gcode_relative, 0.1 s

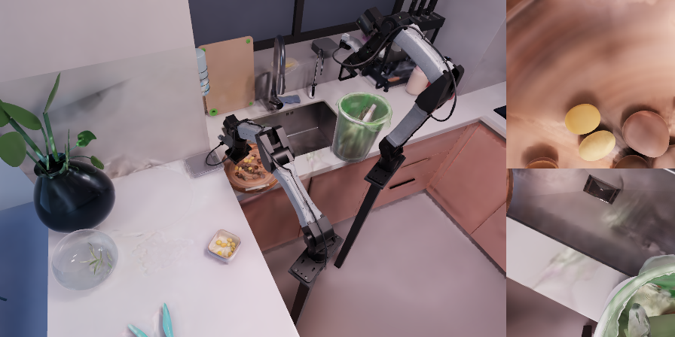R 275 -290 317, 47 0 -88, 0 -100 0, 98. L 531 67 -67, 22 -7 -97, -7 -100 6, 27. Camera -139 727 969, 43 -49 -76, -75 -66 0

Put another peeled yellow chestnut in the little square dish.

T2 G91 G1 X-0.6 Y0.1 Z-0.9 A0.0 B0.0 C0.0 S26.9
